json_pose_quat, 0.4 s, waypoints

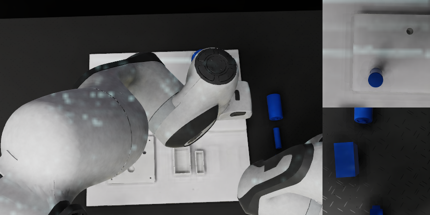R 291 -327 25, -1 0 -100, 1 -100 0, 8. L 425 -125 102, 0 1 -100, 0 -100 -1, 32. Camera 147 -23 1006, 32 -2 -95, -6 -100 0
{"right": {"position": [0.291, -0.327, 0.025], "rotation": [0.001, 1.000, 0.004, -0.003], "gripper": 0.008}, "left": {"position": [0.425, -0.125, 0.102], "rotation": [0.003, -1.000, -0.002, 0.001], "gripper": 0.032}}

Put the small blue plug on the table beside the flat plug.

{"right": {"rotation": [0.001, 1.000, 0.004, -0.004], "gripper": 0.027}, "left": {"position": [0.436, -0.124, 0.081], "rotation": [0.001, -1.000, -0.001, 0.000], "gripper": 0.035}}
